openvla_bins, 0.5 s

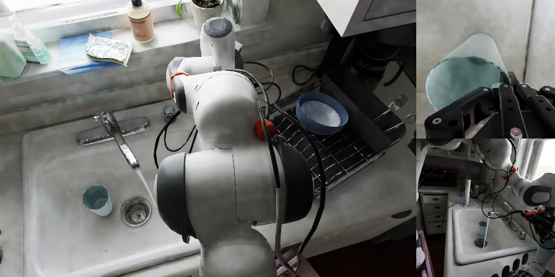R 32 -144 1067, 3 33 94, -97 25 -5, 4. Camera 993, 0 -49 -87

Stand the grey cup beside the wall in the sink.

128 127 126 128 128 128 0
